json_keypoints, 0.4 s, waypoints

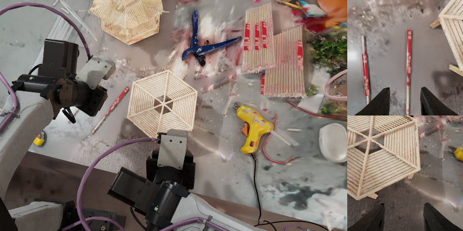R 200 -6 136, 76 -7 -65, 0 -99 11, 36. L 313 212 120, 37 -17 -91, -40 -91 0, 28. Camera 57 -20 835, 31 5 -95, 15 -99 0
{"right": {"points": [109.1, 2.1, 213.1, 200.2, 21.4, 132.4, 200.3, -34.1, 138.6]}, "left": {"points": [268.2, 231.8, 229.8, 303.4, 189.8, 120.4, 323.0, 234.1, 120.4]}}

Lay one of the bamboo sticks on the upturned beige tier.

{"right": {"points": [162.2, -91.8, 279.6, 246.4, -66.4, 193.3, 246.7, -122.4, 195.3]}, "left": {"points": [266.0, 231.4, 228.8, 299.6, 189.2, 119.0, 319.0, 232.5, 118.6]}}
